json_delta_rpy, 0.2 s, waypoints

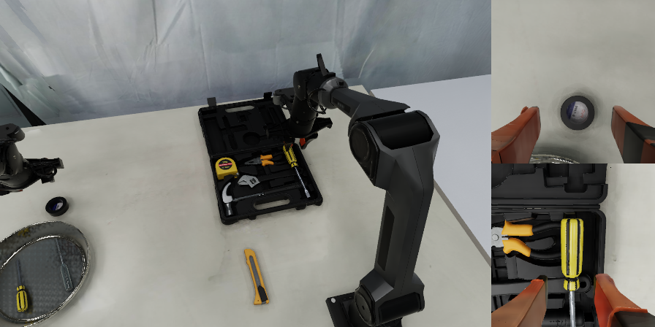R 423 -271 98, 12 -1 -99, 1 -100 1, 37. L 415 358 121, 42 9 -90, 19 -98 -1, 61. Camera -92 -15 717, 60 -15 -78, -21 -98 2

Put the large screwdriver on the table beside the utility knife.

{"right": {"position": {"x": 2.7, "y": -3.4, "z": 1.4}, "rotation": {"roll": 0.1, "pitch": -0.9, "yaw": -0.5}, "grip": 0.38}, "left": {"position": {"x": -0.1, "y": 0.0, "z": -0.1}, "rotation": {"roll": -0.1, "pitch": -0.1, "yaw": 0.0}, "grip": 0.62}}
